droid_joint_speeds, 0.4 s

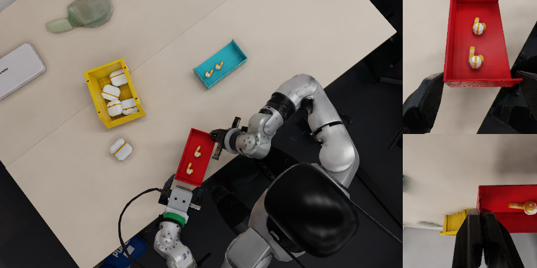R joints -73 -36 59 -33 -51 -29 88, 238 16 96, 50 27 -83, -47 88 0, 3. L joints 17 58 29 -41 -36 37 -57, 190 151 96, 38 -71 -59, -88 -47 1, 74. Camera 225 67 952, 4 -4 -100, -68 -74 0

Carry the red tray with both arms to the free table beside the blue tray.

[0.00, -0.02, 0.00, -0.02, 0.00, 0.00, -0.01, 1.00, -0.01, 0.01, -0.02, -0.01, -0.01, 0.01, 0.03, 0.18]
